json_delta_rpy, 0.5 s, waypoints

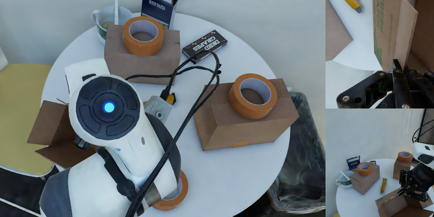R 481 229 219, 44 10 -89, -80 49 -35, 3. Camera 152 183 824, 50 -14 -85, -7 -99 12

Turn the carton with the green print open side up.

{"arm": {"position": {"x": 19.0, "y": -23.1, "z": -32.1}, "rotation": {"roll": 5.2, "pitch": 7.3, "yaw": 2.1}, "grip": 0.00}}
